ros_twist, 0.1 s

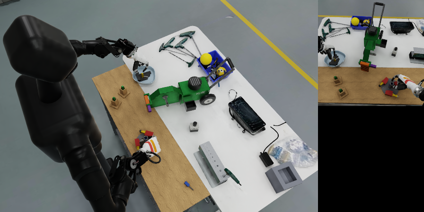R 280 -91 56, 6 87 -50, 98 -15 -15, 24, tips -40 128 184, -44 174 203, -47 126 145, -65 132 133, -87 137 128. L 447 287 84, -16 -39 -91, 97 12 -22, 30, tips 36 106 196, 39 171 208, 41 119 149, 61 124 139, 84 127 136. Camera 92 -569 1270, 24 44 -86, 87 -49 0

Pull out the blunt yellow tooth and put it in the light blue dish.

right_twist: {linear: {x: 0.027, y: 0.002, z: 0.006}, angular: {x: -0.01, y: -0.03, z: 0.44}}
right_gripper: {position: 0.000}
right_thumb: {thumb_x: 0.000, thumb_y: 0.000, thumb_z: 0.000}
right_index: {index_x: 0.000, index_y: 0.000, index_z: 0.000}
right_middle: {middle_x: 0.000, middle_y: 0.000, middle_z: 0.000}
right_ring: {ring_x: 0.000, ring_y: 0.000, ring_z: 0.000}
right_little: {little_x: 0.000, little_y: 0.000, little_z: 0.000}
left_twist: {linear: {x: -0.123, y: -0.078, z: 0.021}, angular: {x: 0.02, y: -0.15, z: -0.46}}
left_gripper: {position: 0.036}
left_thumb: {thumb_x: 0.000, thumb_y: 0.000, thumb_z: 0.000}
left_index: {index_x: 0.000, index_y: 0.000, index_z: 0.000}
left_middle: {middle_x: 0.000, middle_y: 0.000, middle_z: 0.000}
left_ring: {ring_x: 0.000, ring_y: 0.000, ring_z: 0.000}
left_little: {little_x: 0.000, little_y: 0.000, little_z: 0.000}
